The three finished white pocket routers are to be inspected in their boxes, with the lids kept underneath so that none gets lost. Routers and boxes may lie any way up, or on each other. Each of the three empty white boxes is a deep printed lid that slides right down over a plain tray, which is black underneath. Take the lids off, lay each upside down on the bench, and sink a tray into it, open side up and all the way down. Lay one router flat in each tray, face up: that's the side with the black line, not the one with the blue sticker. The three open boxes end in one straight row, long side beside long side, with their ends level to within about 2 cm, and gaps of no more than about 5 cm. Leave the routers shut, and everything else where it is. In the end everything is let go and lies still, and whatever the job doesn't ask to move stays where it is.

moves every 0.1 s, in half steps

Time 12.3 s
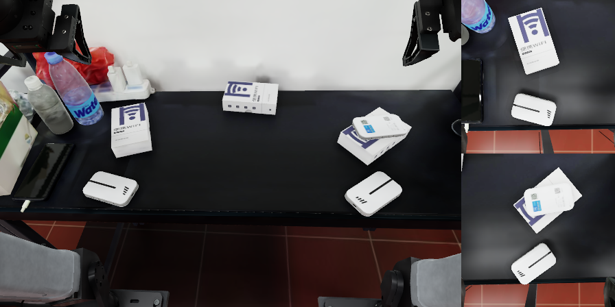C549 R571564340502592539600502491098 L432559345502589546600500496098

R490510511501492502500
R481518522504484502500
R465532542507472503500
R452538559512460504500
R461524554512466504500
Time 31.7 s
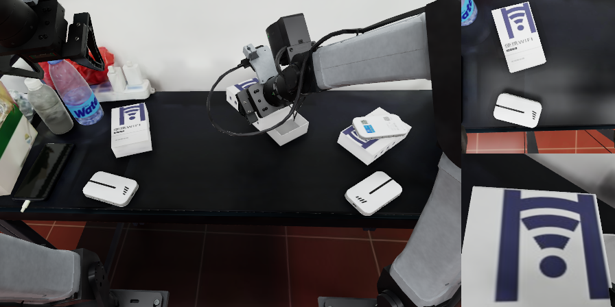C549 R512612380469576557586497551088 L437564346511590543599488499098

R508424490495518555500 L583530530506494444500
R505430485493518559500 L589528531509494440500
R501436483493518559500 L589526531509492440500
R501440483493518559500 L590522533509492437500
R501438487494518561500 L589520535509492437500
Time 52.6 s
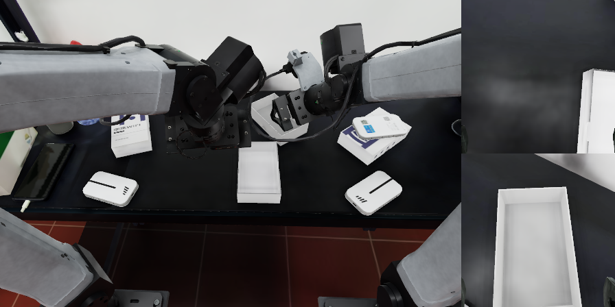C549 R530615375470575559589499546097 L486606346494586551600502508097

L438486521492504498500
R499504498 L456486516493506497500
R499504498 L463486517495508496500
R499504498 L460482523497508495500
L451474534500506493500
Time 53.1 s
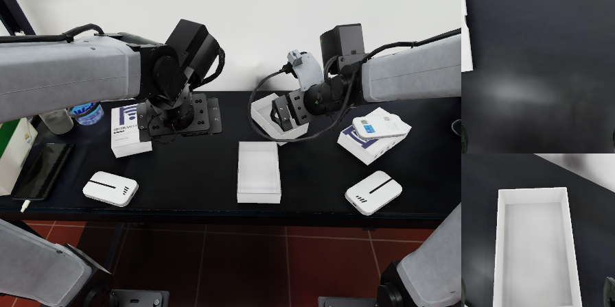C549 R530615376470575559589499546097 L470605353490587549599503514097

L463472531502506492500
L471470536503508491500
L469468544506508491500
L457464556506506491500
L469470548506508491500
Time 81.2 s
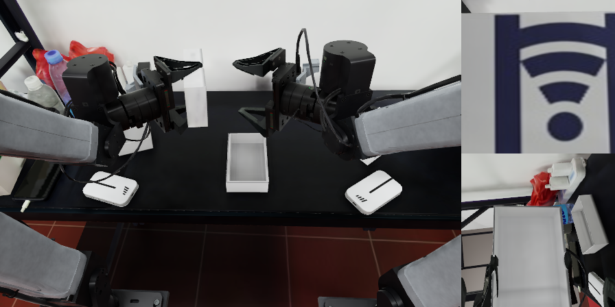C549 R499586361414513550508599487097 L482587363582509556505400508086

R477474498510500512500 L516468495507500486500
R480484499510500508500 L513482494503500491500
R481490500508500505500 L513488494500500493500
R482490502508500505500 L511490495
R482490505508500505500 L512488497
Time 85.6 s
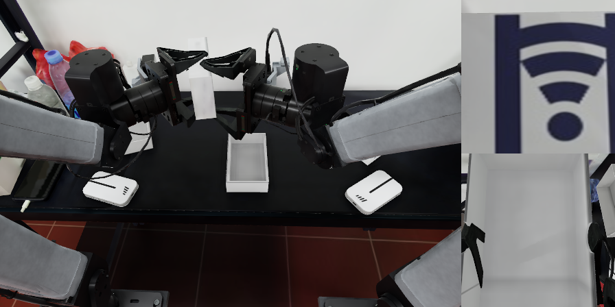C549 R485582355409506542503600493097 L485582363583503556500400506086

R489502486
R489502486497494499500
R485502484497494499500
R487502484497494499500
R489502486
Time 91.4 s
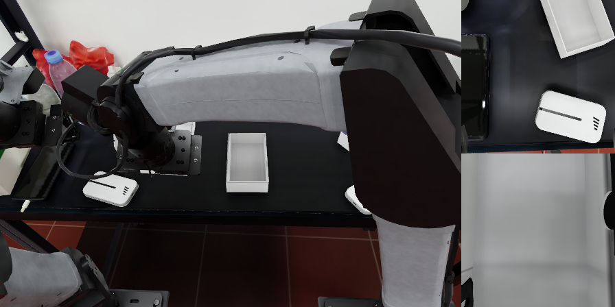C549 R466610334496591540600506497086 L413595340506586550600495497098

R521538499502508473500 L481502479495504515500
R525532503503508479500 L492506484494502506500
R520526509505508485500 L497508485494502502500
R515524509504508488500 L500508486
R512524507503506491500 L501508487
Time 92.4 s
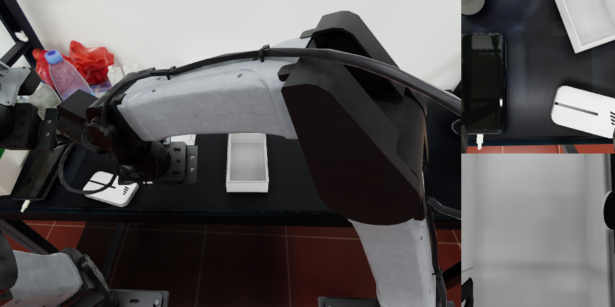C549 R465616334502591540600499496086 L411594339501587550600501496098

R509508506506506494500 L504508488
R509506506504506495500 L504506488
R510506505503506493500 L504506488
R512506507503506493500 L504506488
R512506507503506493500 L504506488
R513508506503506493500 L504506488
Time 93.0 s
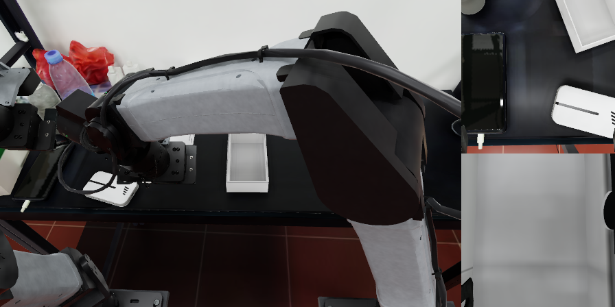C549 R465616334502591541600500496086 L410594339501587550600501496098

R513508506503506493500 L505506490
R513508506503506493500 L508506490
R513508506503506493500 L507506493
R513508506503506493500 L506504494
R512508504503506493500 L507504496
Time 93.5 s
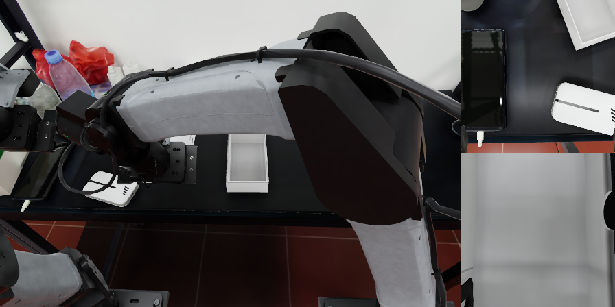C549 R465616335503591541600499495086 L410594338501587549600501496098

R511506502503504493500 L507504496
R510504501 L507504496
R507500500 L507504496
R507500500 L507504496
R506500498 L507504496
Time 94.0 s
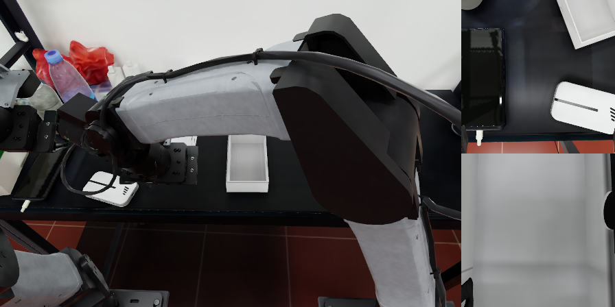C549 R465617335504590542600498494086 L411594338502587548600501496098

R506500498 L505504497
R506500498 L503502498
R506502498
R506502498
R506502498
R504500500
R503500498
R503502498
R503500498
hold
R503510498
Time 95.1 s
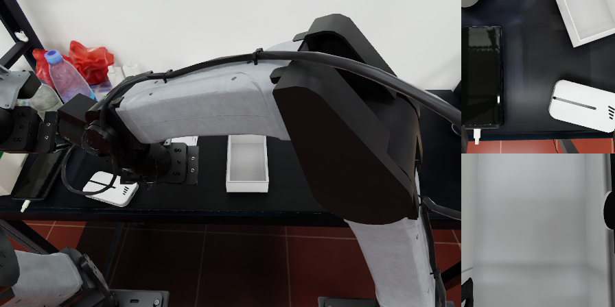C549 R466617335505590542600497494086 L411595337502588548600500496098

R502520499 L503500501
R503542498
R503564498
R507576496
R502574499
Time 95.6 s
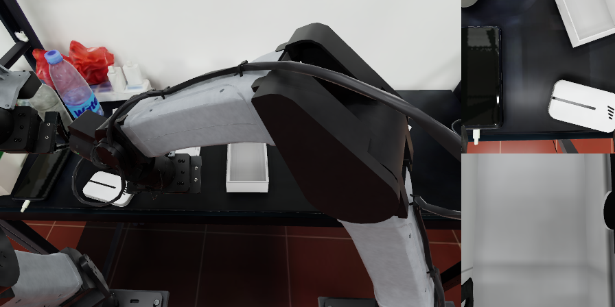C549 R467625335507591542600495494086 L411595337503588548600500496098

R497556499
R496540500
R497524499
R500516500
R502514499
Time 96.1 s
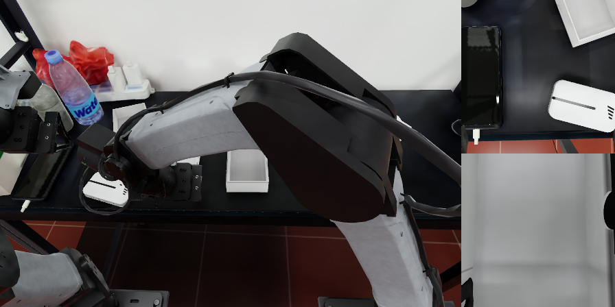C549 R466630335505590543600497494086 L411595337502588548600500496098

R505514497
R507514496501500497514
R508514495500500496512
R508514495500500496509
R508514495
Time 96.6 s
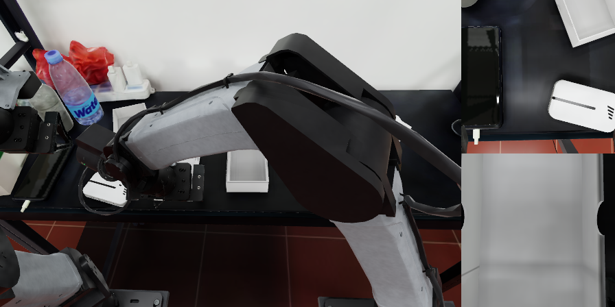C549 R465630336505590543600498494097 L411595337502588548600500496098

R508514495
R508514495
R502490496500500500500
R497466499502500503500
R497442499
R497420499
R512404504500506504494 L505502504500496500500
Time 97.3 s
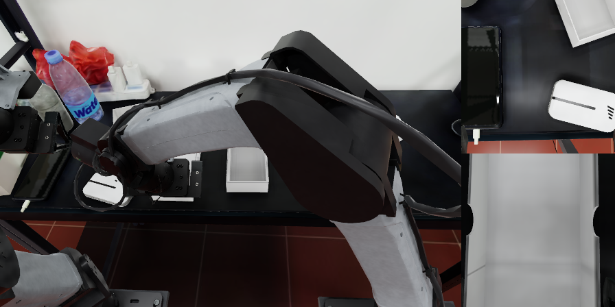C549 R465626336505590543600497494096 L411595337503588548600499496098

R533398507502512503494 L510502508502494499500
R565420508500522500490 L522506524507490500500
R589448509498528497493 L529508541511486502500
R597470511497532495500 L529508548513482506500
R602482511497534495500 L527506561518476505500
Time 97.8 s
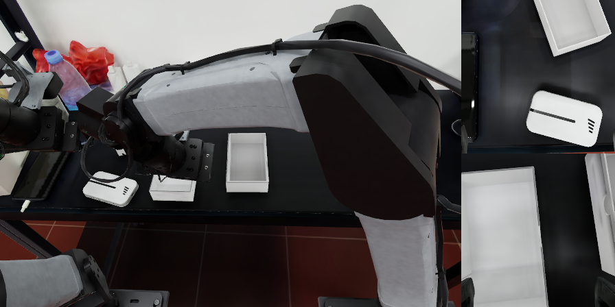C549 R474616338511590542598497481085 L420598341504586550600497498098

R595482510498534497500 L528506570522470508500
R591476513499536498500 L531504578524466508500
R570476509502528499500 L514498567522468508500
R572476508502528499500 L509496570524466508500
R580478506502530499500 L513502575526464507500
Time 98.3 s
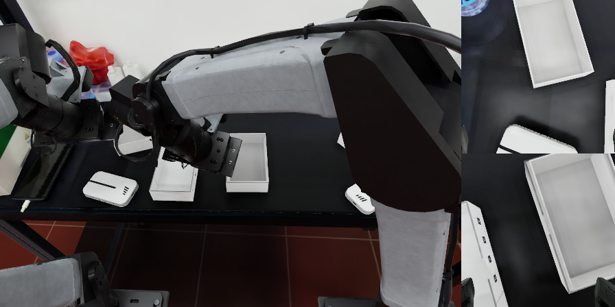C549 R487615341519590540593497462085 L430601351497582557600498508098

R591476508500534500500 L528514580523466506500
R576476508500528500500 L516508566520470506500
R579476508502530499500 L502508565522470508500
R585478507501532497500 L497512566523470506500
R590480506499534498500 L499520565522474508500
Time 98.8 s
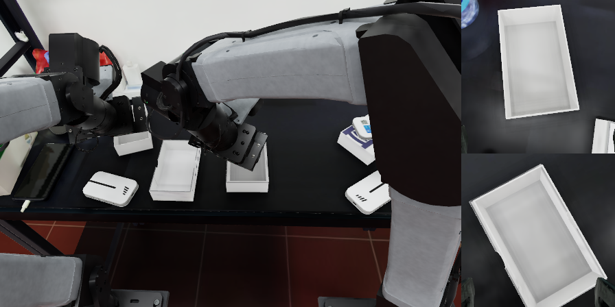C549 R500613345527590535583497445085 L438608360490578561598499518098

R599476510499538498500 L497524554518480505500
R601474509501540497500 L485518547516484506500
R593476504501536497500 L479514542516488506500
R594472506502536499500 L482506535513492506500
R595468510503538501500 L485496529513492506500
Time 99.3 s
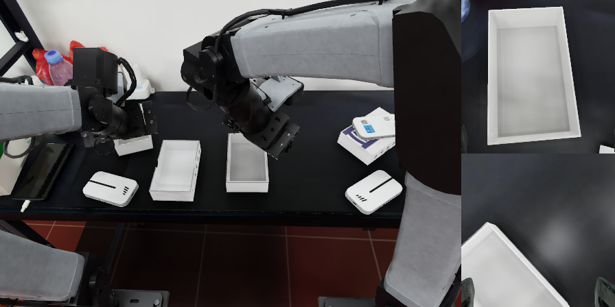C549 R516610350534589529568498426085 L439614365487576564597498522098

R587466510503536501500 L487488525510494505500
R590468511502536499500 L487490520509494506500
R587468510500536500500 L485494517508494505500
R583468511503534501500 L486494516506494506500
R587472510500536500500 L488494515506494506500
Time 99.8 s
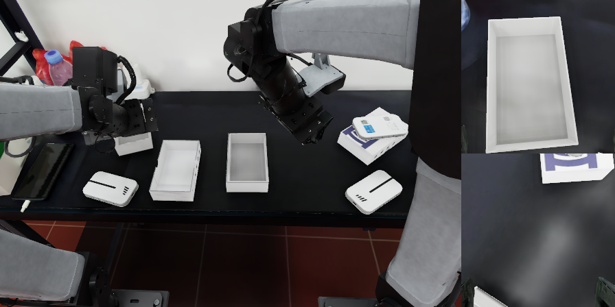C549 R532607355540589521548499412085 L439613366487575565597497522098

R588476508499536498500 L487496513506494506500
R584478508498534497500 L487496513506494506500
R585482507496536498500 L487496513504494507500
R587486506493536497500 L487498513503494505500
R583488504493534497500 L486498511503494505500
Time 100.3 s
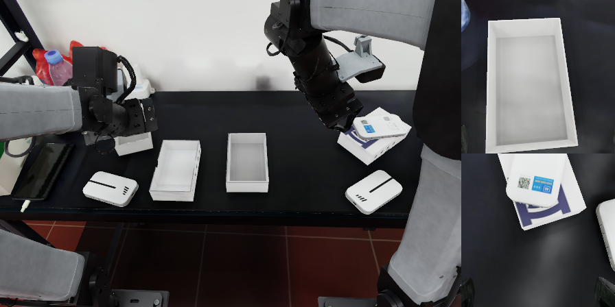C549 R548604360544589512525500403085 L439613366487574566597497522098

R586490504494534499500 L486498511503494505500
R580494503494530499500 L487496513504494507500
R570498502494526499500 L487496513504494507500
R557510499492516498500 L486496511504494507500
R542518499492508498500 L486496511504494507500
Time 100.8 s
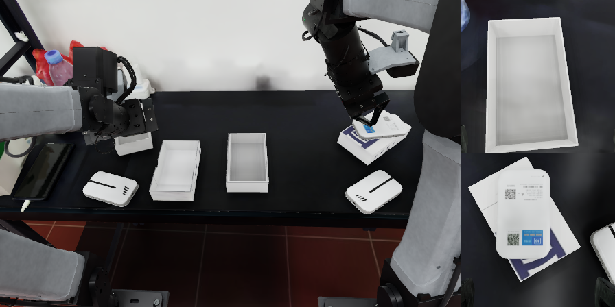C549 R562605363546589503507500400085 L439613366487574566597497522098

R535522499492504498500 L486496511504494507500
R529522500494502499500 L487496513504494507500
R526520500494500499500 L486496511504494507500
R522518498493498500500 L489496512505494504500
R519520497492498498500 L490494511505496504500
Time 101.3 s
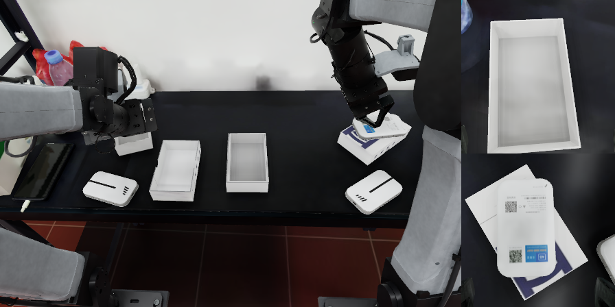C549 R566607365546589502505500400085 L438613367486574566597498523098

R518520495493498500500 L490496511505496504500
R518520495494498499500 L491496508503496505500
R518518495 L491496508502496503500
R516516495 L491498508502496503500
R512512492494498499500 L491498508502496503500
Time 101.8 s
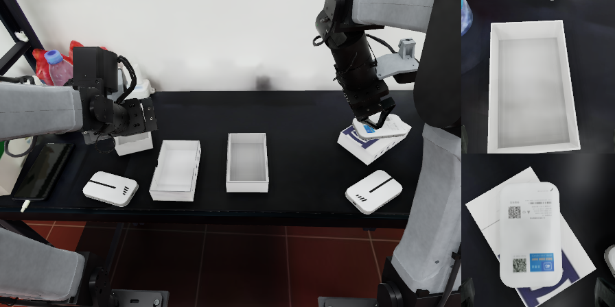C549 R568610366546589502504500400085 L438613367486574566597498523098

R511510491493498500500 L491498508502496503500
R510508489492498498500 L491498508
R509508487492498498500 L491498508
R509506487492500498500 L491496508
R509504487493500500500 L493492507
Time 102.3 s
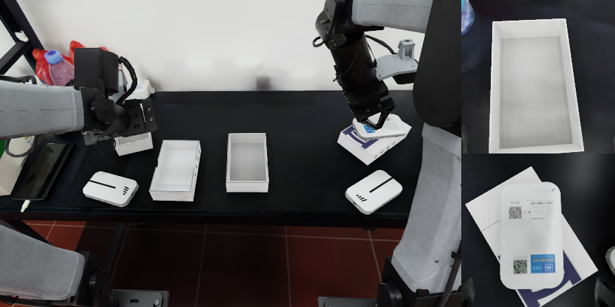C549 R568610367546589502505500400085 L438614367485574565597499524098

R509504487493500500500 L495492508
R509504487493500500500 L497492507
R509504487493500500500 L497492507
R509504487493498500500 L497492507
R509504487493500500500 L497492507
R509504487493500500500 L497492507
R507504488493500500500 L499492506
R507504488493500500500 L499492506
R507504488493500500500 L499494506
R509502487494500499500 L499494506
R509502487494500499500 L499494506
R507502488494498499500 L498494504
R507502488494498499500 L499494503
R507502488494498499500 L499494503
R507502488 L500494504
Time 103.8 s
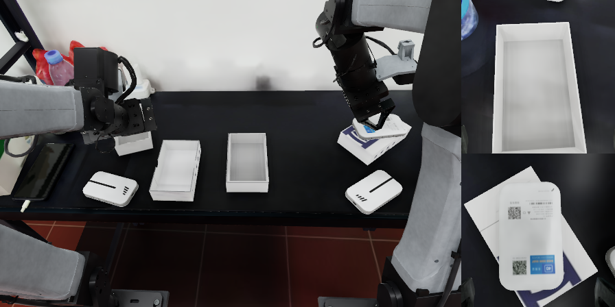C549 R568611367546589502505499400085 L437614367484573566597499525098

R507502488 L500494504
R505500490 L502494503
R505498492 L501496502
R501498494
R501498494
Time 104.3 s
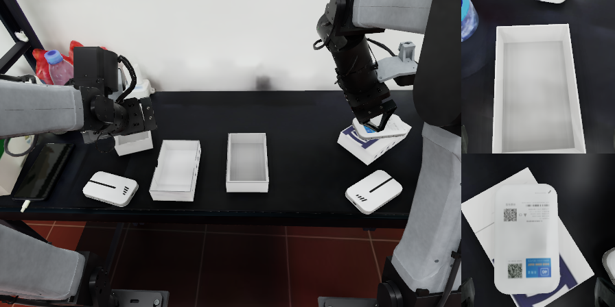C549 R569611366546589500505498400085 L437613368484573566597499525098

R505502497 L498500504503498501500
R510506501 L494504506501496502500
R520516506 L493516512501494502500
R528526513 L494526516501494502500
R532536517 L492532522502494503500
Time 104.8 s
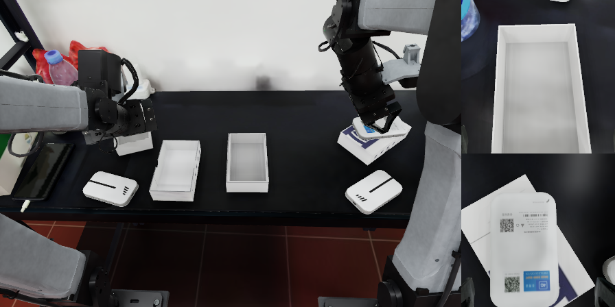C549 R572613366546589499505497400085 L436616369482573566596500527098

R532544520499498503500 L491534523504494502500
R531544518 L494538523
R529544515 L495542522503498501500
R525538513 L497542518503502501500
R522532512503496501500 L500540514
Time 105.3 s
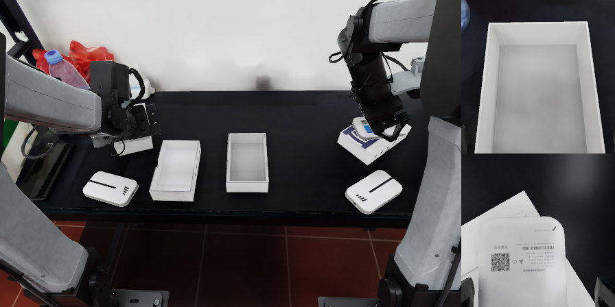C549 R579621367546589498504495400085 L435624374479572566596501529098

R518526512 L500528507502504499500
R512522511 L503522501
R508518509 L503516493
R504516509 L506516491497506499500
R503512508 L503518486494504499500
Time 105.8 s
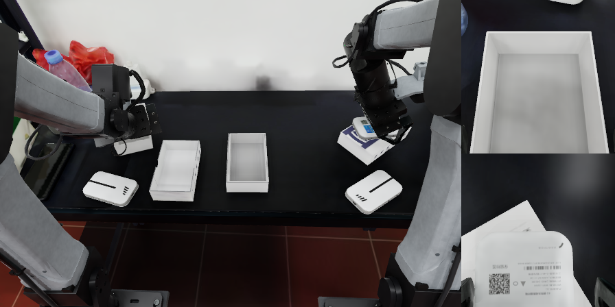C549 R582623367546589499506496400085 L434625377479570568596500530098

R500510507 L501520483493502500500
R499508506 L501520483493504500494
R498508504 L504520483493504500494
R498508504 L504520483493504500488
R499508503 L505520482493504500488
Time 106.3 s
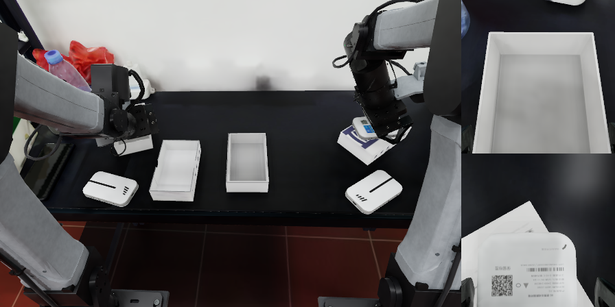C549 R582623368546589500506496400085 L434625377479570568595500530088

R499508503 L505522482493504500488
R498508504 L505520482493504500490
R499508503 L504522483493504500492
R499508503 L504520483493504500494
R499508503 L505520482493504500494
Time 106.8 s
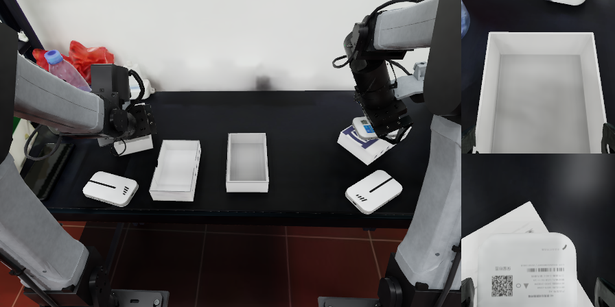C549 R582624368546589500506496400085 L434625377479570568595500530081

R497508502501500502494 L505520482493504500504
R497508502501500502494 L504522483493504500500
R497508502501500502488 L504522483493504500500
R498506501501500502488 L505520482493504500500
R498506501501500502488 L505520482493504500500
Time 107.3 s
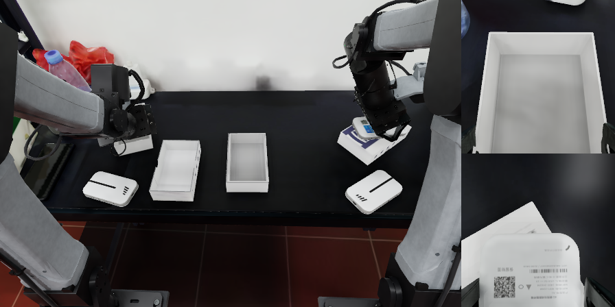C549 R582624368546589500506497400070 L434625377479570568595500530081

R497506499498500501488 L504520483493504500500
R498504497498500501488 L504520483493504500500
R498504497498500501492 L505520482493504500500
R498504497498500501494 L505522482493504500500
R498504497498500501494 L505522482493504500500
